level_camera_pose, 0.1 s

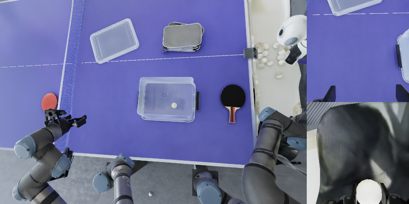R 543 1149 25, -3 98 -17, -53 -16 -83, 38. L -566 786 94, 2 88 47, 100 0 -5, 88. Camera 1943, -20 96 19, 98 20 0
R636787256497598483447484417038 L358696273502588547600500495088

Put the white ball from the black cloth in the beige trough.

R632772265500599483452485414038
